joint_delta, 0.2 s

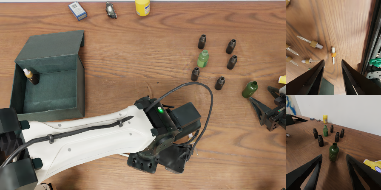R joints -34 113 19 63 -62 -33, 329 -295 64, 83 49 -25, 53 -85 8, 59. L joints -59 97 60 -59 -4 45, 145 32 69, 1 13 -99, -97 24 2, 41. Camera 6 -4 711, 44 7 -90, 5 -100 -5

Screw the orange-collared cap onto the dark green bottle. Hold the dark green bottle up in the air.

R503548489564506570501 L499511488504473484499
